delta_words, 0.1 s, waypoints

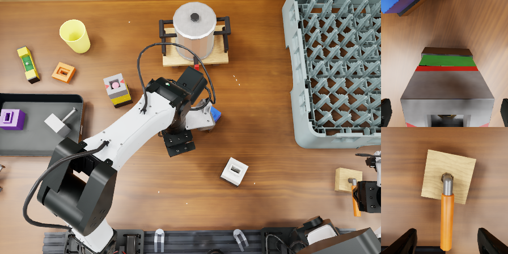R 425 798 83, -1 98 19, 100 1 0, 54. L -45 817 240, 0 100 0, 31 0 -95, 92. Camera 898, -1 95 30, 100 1 0

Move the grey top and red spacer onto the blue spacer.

R left 1 near 1 tipnear 1 open 1 L down 17 away 1 ccw 1 open 1
